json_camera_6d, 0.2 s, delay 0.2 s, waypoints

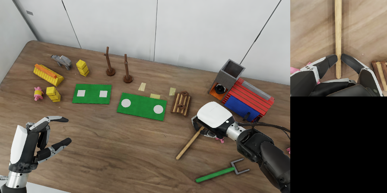R 204 127 786, 0 47 88, -74 -59 32, 6, tips -5 144 174, -4 169 169, -12 129 110, -34 125 105, -51 127 109. L -222 97 593, 92 -15 37, -2 -94 -33, 50, tips 56 120 171, 51 191 164, 41 132 105, 62 129 97, 78 128 96. Camera 764, 0 -48 -88
{"right": {"position": [0.204, 0.127, 0.786], "rotation": [-0.676, 0.651, -0.345, -0.737, -0.595, 0.322], "gripper": 0.006, "thumb": [-0.005, 0.144, 0.174], "index": [-0.004, 0.169, 0.169], "middle": [-0.012, 0.129, 0.110], "ring": [-0.034, 0.125, 0.105], "little": [-0.051, 0.127, 0.109]}, "left": {"position": [-0.222, 0.097, 0.593], "rotation": [-0.396, -0.295, 0.869, -0.023, -0.944, -0.331], "gripper": 0.050, "thumb": [0.056, 0.120, 0.171], "index": [0.051, 0.191, 0.164], "middle": [0.041, 0.132, 0.105], "ring": [0.062, 0.129, 0.097], "little": [0.078, 0.128, 0.096]}}

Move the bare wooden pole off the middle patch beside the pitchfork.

{"right": {"position": [0.204, 0.132, 0.792], "rotation": [-0.677, 0.652, -0.342, -0.736, -0.595, 0.323], "gripper": 0.015, "thumb": [-0.006, 0.144, 0.174], "index": [-0.004, 0.169, 0.169], "middle": [-0.012, 0.129, 0.110], "ring": [-0.034, 0.125, 0.105], "little": [-0.051, 0.127, 0.109]}, "left": {"position": [-0.223, 0.097, 0.592], "rotation": [-0.399, -0.289, 0.870, -0.024, -0.945, -0.325], "gripper": 0.049, "thumb": [0.056, 0.119, 0.171], "index": [0.052, 0.192, 0.164], "middle": [0.041, 0.132, 0.105], "ring": [0.062, 0.129, 0.097], "little": [0.078, 0.128, 0.096]}}
